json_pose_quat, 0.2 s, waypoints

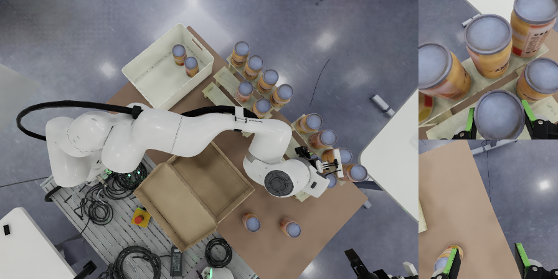R 459 -556 251, 28 -9 -96, -30 -96 0, 76. L 616 -244 214, 56 -31 -77, -48 -88 1, 64. Camera 323 12 1033, 10 9 -99, 72 -70 1
{"right": {"position": [0.459, -0.556, 0.251], "rotation": [0.023, 0.978, -0.148, 0.148], "gripper": 0.076}, "left": {"position": [0.616, -0.244, 0.214], "rotation": [0.088, 0.911, -0.229, 0.331], "gripper": 0.064}}

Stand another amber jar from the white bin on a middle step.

{"right": {"rotation": [0.023, 0.978, -0.148, 0.147]}, "left": {"position": [0.614, -0.246, 0.213], "rotation": [0.088, 0.911, -0.232, 0.329], "gripper": 0.043}}
